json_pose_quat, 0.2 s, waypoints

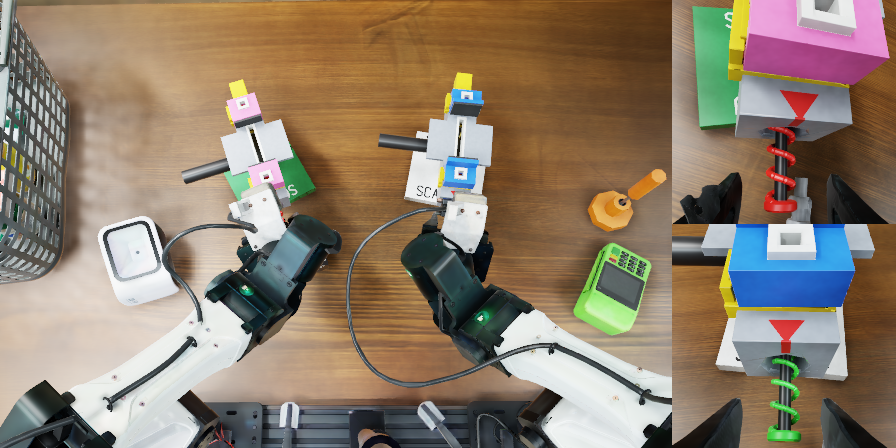R 289 -129 96, 82 -11 -57, -12 -99 1, 42. L 287 120 97, 72 5 -69, 30 -92 25, 43. Camera 30 32 906, 30 1 -95, 0 -100 -1
{"right": {"position": [0.289, -0.129, 0.096], "rotation": [0.035, 0.884, -0.052, 0.463], "gripper": 0.042}, "left": {"position": [0.287, 0.120, 0.097], "rotation": [0.057, 0.900, 0.193, 0.387], "gripper": 0.043}}

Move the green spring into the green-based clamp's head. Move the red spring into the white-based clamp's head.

{"right": {"rotation": [0.035, 0.884, -0.053, 0.464]}, "left": {"rotation": [0.058, 0.900, 0.193, 0.387], "gripper": 0.042}}
